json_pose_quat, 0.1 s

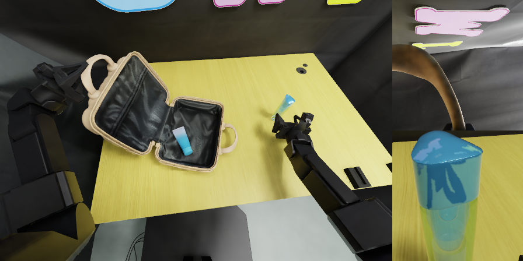R 580 -351 83, 98 -9 -17, -9 -100 0, 71. L 573 314 320, 64 -72 26, -20 16 97, 7. Base. Camera 218 26 610, 49 -2 -87, 0 -100 2
{"right": {"position": [0.580, -0.351, 0.083], "rotation": [0.028, 0.764, -0.035, 0.644], "gripper": 0.071}, "left": {"position": [0.573, 0.314, 0.320], "rotation": [0.734, 0.574, 0.207, 0.297], "gripper": 0.007}, "base": [0.000, 0.000, 0.000]}

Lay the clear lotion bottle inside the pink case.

{"right": {"position": [0.609, -0.355, 0.073], "rotation": [0.029, 0.764, -0.035, 0.644], "gripper": 0.072}, "left": {"gripper": 0.004}}
